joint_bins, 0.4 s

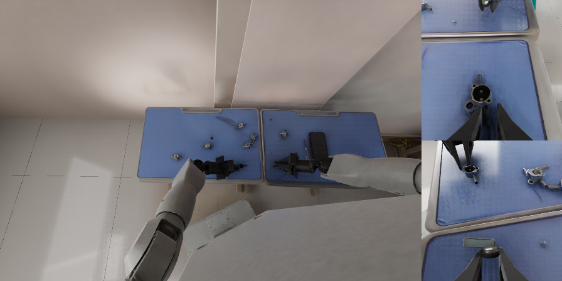R joints 11 -54 53 67 -32 37 18, 250 -348 26, 52 68 -52, 79 -61 -1, 16. L joints 18 2 -59 -34 -11 -36 49, 319 -174 6, -31 -84 -45, -92 39 -9, 15. Torso joints -47. Base. Head -26 70. Camera 180 29 975, 31 -15 -94, -43 -90 0

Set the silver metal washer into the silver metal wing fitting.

110 146 126 85 127 172 186 29 129 128 130 128 127 128 128 43 128 128 128 128 128 128
